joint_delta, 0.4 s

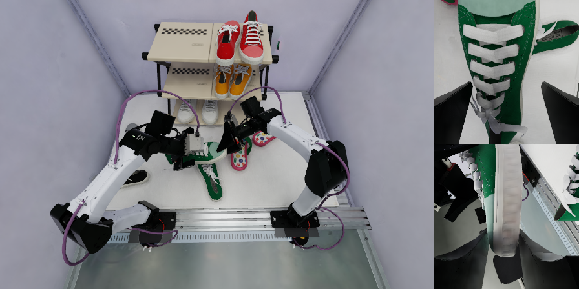R joints 29 99 80 -43 -64 35, 224 6 222, -26 88 -39, 2 -40 -92, 37. L joints -27 68 68 -58 32 54, 213 124 210, 16 -68 -72, -98 -6 -17, 87. Camera -113 16 849, 50 1 -86, -1 -100 -1

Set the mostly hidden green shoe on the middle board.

R499491506488479492463 L515502524444508525501
